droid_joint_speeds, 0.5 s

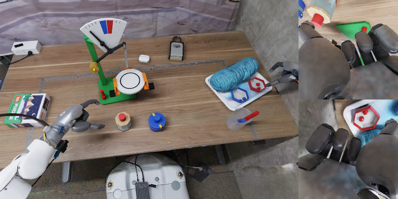R joints -67 -67 14 -73 -17 6 30, 518 -641 119, 11 13 -99, -79 61 0, 82, tips -56 -118 237, -54 -217 237, -14 -136 142, 7 -136 145, 23 -141 130. L joints 92 61 -3 -131 4 11 2, 425 163 131, 14 -65 -74, 98 22 0, 91, tips -48 114 231, -50 222 232, -12 139 144, 10 141 147, 28 145 133. Camera 98 -4 788, 50 -7 -86, -13 -99 0

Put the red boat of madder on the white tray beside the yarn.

[-0.26, 0.00, 0.32, -0.15, 0.02, -0.03, 0.10, 0.12, 0.000, 0.000, 0.000, 0.000, 0.000, 0.000, 0.000, 0.000, 0.000, 0.000, 0.000, 0.000, 0.000, 0.000, 0.000, 0.00, 0.00, 0.00, 0.00, 0.00, 0.00, 0.00, 0.02, 0.000, 0.000, 0.000, 0.000, 0.000, 0.000, 0.000, 0.000, 0.000, 0.000, 0.000, 0.000, 0.000, 0.000, 0.000]
